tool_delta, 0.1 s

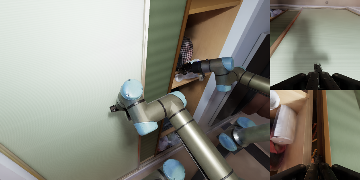R 282 595 834, -75 47 47, -54 0 -84, 0. L -79 621 517, -24 87 44, -88 0 -47, 0. Camera 2063, 0 69 73, 100 0 0

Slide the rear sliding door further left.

R495516508499500500500 L500500500500500500499
